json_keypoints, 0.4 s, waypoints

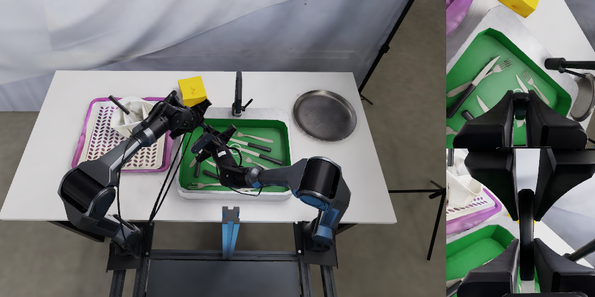R 319 44 184, 89 33 -31, 45 -73 52, 16. L 340 76 214, 47 -28 -84, 45 -74 50, 16. Camera -170 3 974, 47 -1 -88, -2 -100 0
{"right": {"points": [212.2, 4.1, 221.0, 311.5, 56.6, 175.1, 327.4, 30.5, 193.5]}, "left": {"points": [282.7, 109.5, 313.9, 348.0, 62.8, 222.8, 331.5, 89.8, 204.5]}}

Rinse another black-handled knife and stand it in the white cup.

{"right": {"points": [212.2, 3.7, 220.4, 307.9, 62.3, 170.7, 331.0, 24.8, 197.9]}, "left": {"points": [282.4, 109.6, 314.7, 344.0, 68.6, 219.7, 335.1, 83.4, 209.6]}}
